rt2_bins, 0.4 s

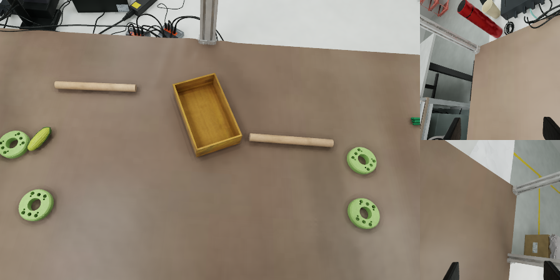R 684 -870 268, 42 -57 -70, 14 -73 67, 88. L 683 870 263, 46 61 -64, 4 -74 -67, 87. Camera 227 -29 834, 39 -2 -92, 4 -100 4

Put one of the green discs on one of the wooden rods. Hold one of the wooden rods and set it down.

0 128 128 128 128 128 128 0 141 107 110 105 119 144 1
